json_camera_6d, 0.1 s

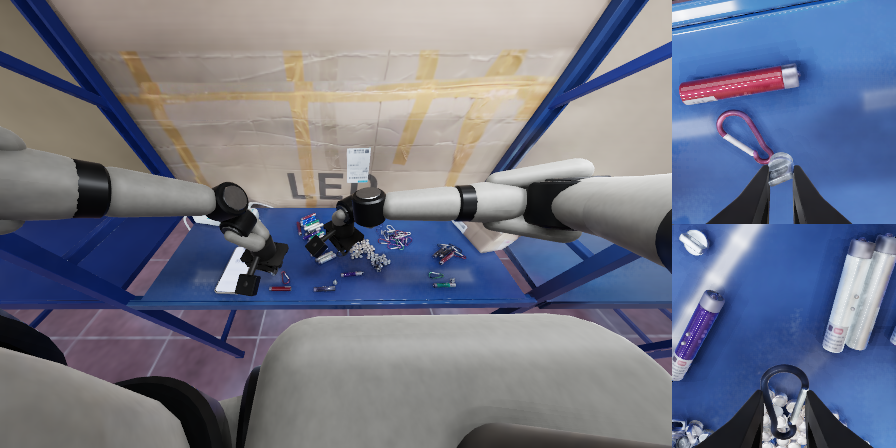R 21 80 572, 1 70 72, -62 -56 55, 20. L -178 130 535, 0 68 74, -99 -12 11, 11. Base. Camera 532, 0 -68 -73
{"right": {"position": [0.021, 0.080, 0.572], "rotation": [-0.785, 0.451, -0.424, -0.619, -0.557, 0.554], "gripper": 0.020}, "left": {"position": [-0.178, 0.130, 0.535], "rotation": [-0.164, 0.728, -0.666, -0.987, -0.120, 0.111], "gripper": 0.011}, "base": [0.000, 0.000, 0.000]}

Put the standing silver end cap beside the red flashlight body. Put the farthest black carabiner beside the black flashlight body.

{"right": {"position": [0.007, 0.091, 0.561], "rotation": [-0.735, 0.493, -0.465, -0.678, -0.522, 0.518], "gripper": 0.013}, "left": {"position": [-0.188, 0.141, 0.539], "rotation": [-0.156, 0.723, -0.673, -0.988, -0.111, 0.109], "gripper": 0.004}, "base": [0.000, 0.000, 0.000]}
